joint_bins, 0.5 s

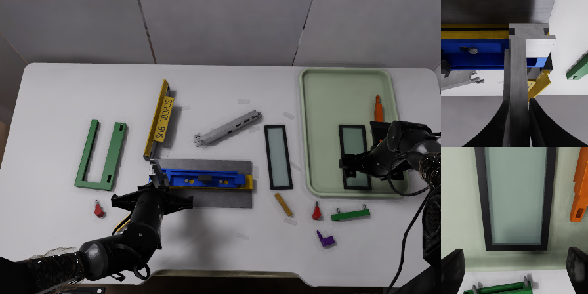R joints -8 107 -60 0 45 -7, 318 -353 59, 1 1 -100, -3 -100 -1, 81. L joints -59 88 -32 74 38 60, 259 135 124, 69 0 -73, 0 100 0, 14. Camera 32 2 929, 37 0 -93, 2 -100 1

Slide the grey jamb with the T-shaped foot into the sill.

128 128 128 128 128 128 209 134 131 125 131 124 131 0
